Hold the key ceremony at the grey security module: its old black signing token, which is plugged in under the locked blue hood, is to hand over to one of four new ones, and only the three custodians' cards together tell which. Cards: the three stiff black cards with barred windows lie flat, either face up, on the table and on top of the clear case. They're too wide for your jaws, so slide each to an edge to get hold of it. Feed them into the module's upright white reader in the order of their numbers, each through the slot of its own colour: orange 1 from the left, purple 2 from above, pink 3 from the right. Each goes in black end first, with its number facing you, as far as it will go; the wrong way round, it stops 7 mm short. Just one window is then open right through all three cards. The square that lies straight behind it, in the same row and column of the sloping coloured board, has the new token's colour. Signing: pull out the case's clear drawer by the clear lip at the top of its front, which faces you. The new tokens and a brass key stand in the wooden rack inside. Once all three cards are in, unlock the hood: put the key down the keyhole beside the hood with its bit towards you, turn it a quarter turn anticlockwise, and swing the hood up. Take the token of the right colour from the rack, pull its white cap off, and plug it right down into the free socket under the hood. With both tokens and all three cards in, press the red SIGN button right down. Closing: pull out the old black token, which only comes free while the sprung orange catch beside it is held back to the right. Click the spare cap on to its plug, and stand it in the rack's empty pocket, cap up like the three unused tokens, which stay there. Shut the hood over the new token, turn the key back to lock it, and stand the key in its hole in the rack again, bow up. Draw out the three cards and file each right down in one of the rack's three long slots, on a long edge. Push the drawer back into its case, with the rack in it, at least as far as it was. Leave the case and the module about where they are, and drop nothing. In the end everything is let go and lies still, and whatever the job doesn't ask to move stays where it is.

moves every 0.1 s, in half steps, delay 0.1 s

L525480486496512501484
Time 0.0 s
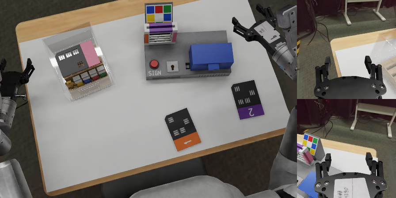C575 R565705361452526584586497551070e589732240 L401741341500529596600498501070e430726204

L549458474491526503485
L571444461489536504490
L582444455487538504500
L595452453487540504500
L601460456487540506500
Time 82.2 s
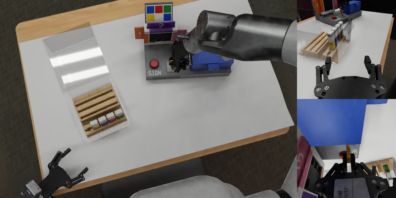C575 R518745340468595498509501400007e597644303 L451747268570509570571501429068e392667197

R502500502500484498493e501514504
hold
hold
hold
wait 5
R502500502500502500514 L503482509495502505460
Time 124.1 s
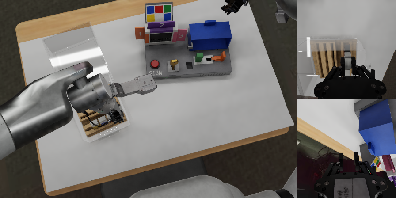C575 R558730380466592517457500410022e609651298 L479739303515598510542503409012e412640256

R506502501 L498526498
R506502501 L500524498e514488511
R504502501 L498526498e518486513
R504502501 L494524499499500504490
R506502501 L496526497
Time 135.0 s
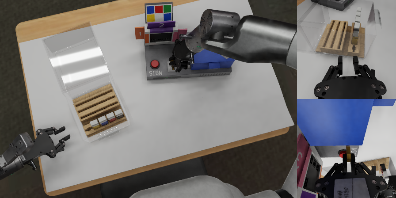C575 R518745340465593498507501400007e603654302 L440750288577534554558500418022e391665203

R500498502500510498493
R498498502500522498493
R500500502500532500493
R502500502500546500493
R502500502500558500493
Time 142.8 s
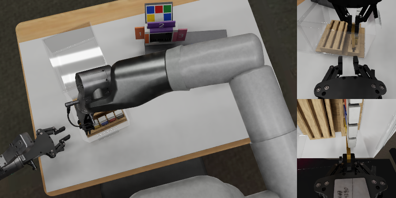C575 R452743290473594480542493409007e544654305 L440750288577534554558500418022e391665203

R500516500
R502518498
R502520500e505526505
R502520500e505530505
R500516498
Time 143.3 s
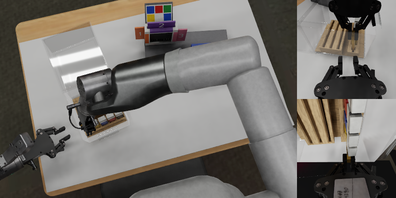C575 R452748290473594481542494410007e543657306 L440750288577534554558500418022e391665203

R500508500
hold
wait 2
R500502500500500500514
R500502500500500500507
R500500500500500500505
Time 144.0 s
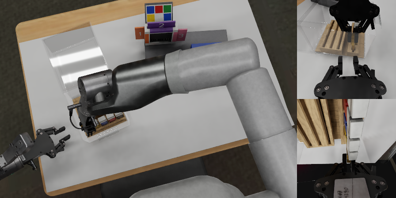C575 R452749290473594480542493409015e544659306 L440750288577534554558500418022e391665203

hold
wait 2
R500488500
R500478500
R500456500
R499440504
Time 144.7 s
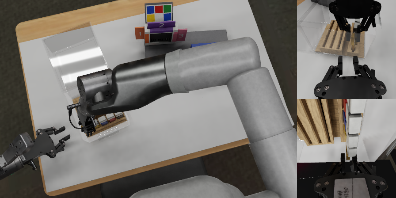C575 R452745290473594480542493409014e545657306 L440750288577534554558500418022e391665203

R509434518
R524436528500502502500
R552444555502506502500
R571452571502508500500
R584458581502508500500
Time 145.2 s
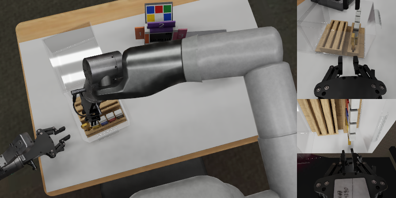C575 R461731299472594481539493408014e555648307 L440750288577534554558500418022e391665203

R588458579502508500500
R592458578502510500500
R593460576502510500500
R595462575502510500500
R595462573502510500500
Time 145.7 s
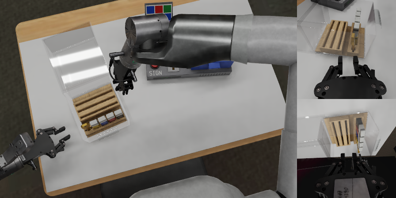C575 R483721318470594484533494406014e576640307 L440750288577534554558500418022e391665203

R595464573502510498500
R597468573504512499500
R597474575504514501500
R599480575504514501500
R596494581504514499500
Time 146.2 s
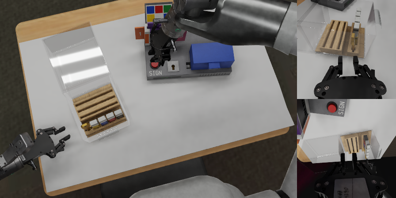C575 R508714336469595489524496403014e592636302 L440750288577534554558500418022e391665203

R594502582504516499500
R582524582504518499500
R571542583504518499500
R545560568502516498500
R527564557502514500500
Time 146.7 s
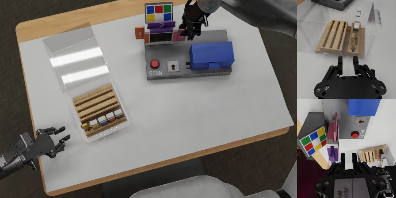C575 R526720356469595497510501401014e597639301 L440750288577534554558500418022e391665203

R507558530500506500500
R498548512e482514511
R490540500e482510509
R492538499
R494524497
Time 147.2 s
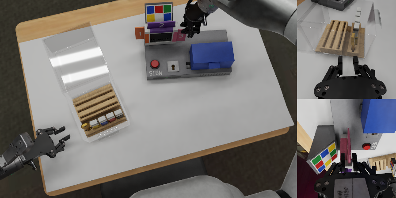C575 R525732361469595499508501400014e595644304 L440750288577534554558500418022e391665203

R498510498
hold
hold
hold
R498500500500502500485
R500500500500502500485
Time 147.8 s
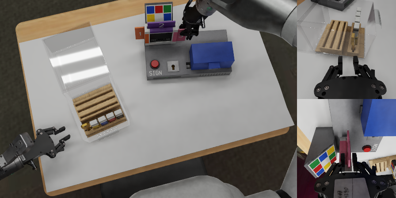C575 R525733361469595499507501400007e594645305 L440750288577534554558500418022e391665203

R500500498500500500493
hold
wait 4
R510500502
R518500501
R538500502
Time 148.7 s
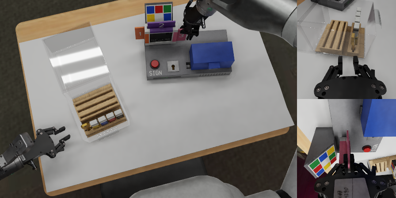C575 R526733360469595499508501400004e596645304 L440750288577534554558500418022e391665203

R554500503
R564500505
R564500505
R564498505
R564498505
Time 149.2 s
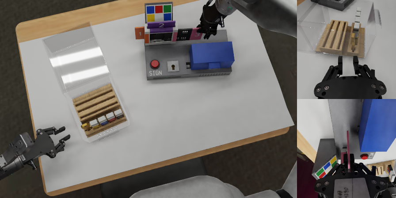C575 R541733361469595499508501400004e603645301 L440750288577534554558500418022e391665203

R558498504
R552500505
R530500503
R512498502
hold
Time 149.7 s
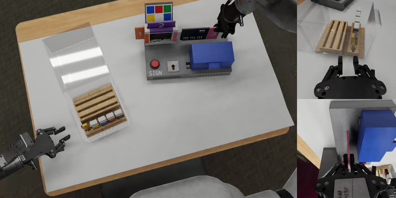C575 R551733362469595499507501400004e608645297 L440750288577534554558500418022e391665203

hold
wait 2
R516476499502498502496
R533454497503496505496
R526418490509492510496
R508396475512490514496
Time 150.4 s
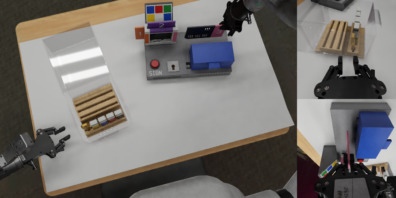C575 R555725361466594499511503401004e613643294 L440750288577534554558500418022e391665203

R471400457512488514496
R441418442510488512496
R414450431505488507496
R404472431503488505496
R396492432502488502496
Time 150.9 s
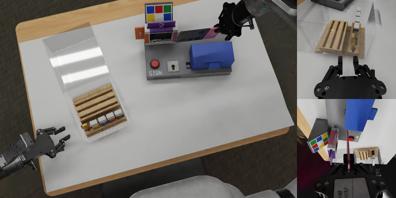C575 R541709346458591502519511402004e618639287 L440750288577534554558500418022e391665203

R393502436502490500496
R393510438500490498496
R392516440498490498496
R390518443499490496496
R389522445497488495496
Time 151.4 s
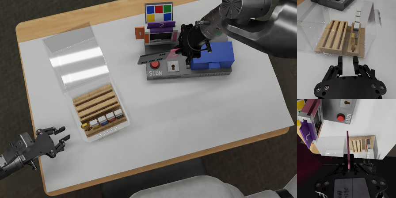C575 R514711332459591500525511404004e607635294 L440750288577534554558500418022e391665203

R387522449496488497496
R388522455498490498496
R385518459499488496496
R383518458499488496496
R384516467498488498496
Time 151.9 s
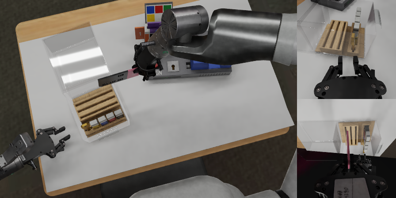C575 R483716320462592494536508407004e583636304 L440750288577534554558500418022e391665203

R388514469498488498496
R422532481498492498496
R455552489
R482566501
R494566501
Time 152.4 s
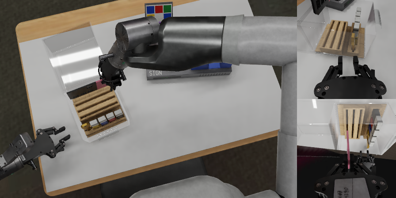C575 R469726318463593491540507409004e567641307 L440750288577534554558500418022e391665203

R500564502
R498562502
R498556500
R498552500
R498530500
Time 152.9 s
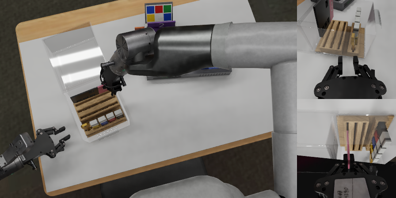C575 R468739318463593491540507409004e564647309 L440750288577534554558500418022e391665203

R500512500
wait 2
R498506500
R500512502
R500516500
R498516500500500498496
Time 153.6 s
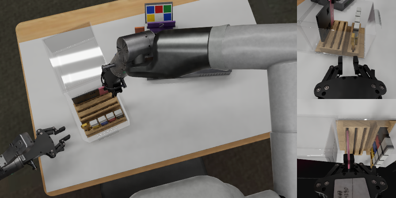C575 R469742319464593491540507409004e563649309 L440750288577534554558500418022e391665203

R494520497503500494496
R492522497504500488496
R494522499504500490496
R496518499503500494496
R500512500
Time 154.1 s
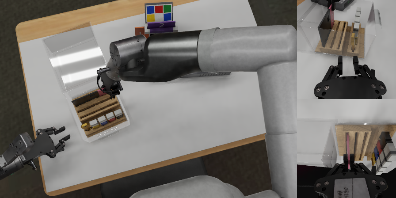C575 R467746318469595493541507409004e558651309 L440750288577534554558500418022e391665203

R502508502
R502504502
R502504502
R502504502
R502504502
R502504502
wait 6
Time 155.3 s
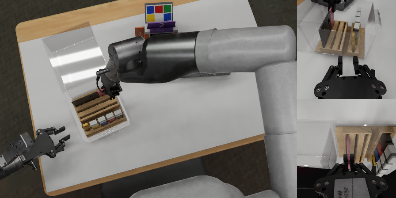C575 R467746318469595493541507409004e558651309 L440750288577534554558500418022e391665203

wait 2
R502502500500500500514
R502502500500500500509
R502494498500500500507
R503484496
R503462494
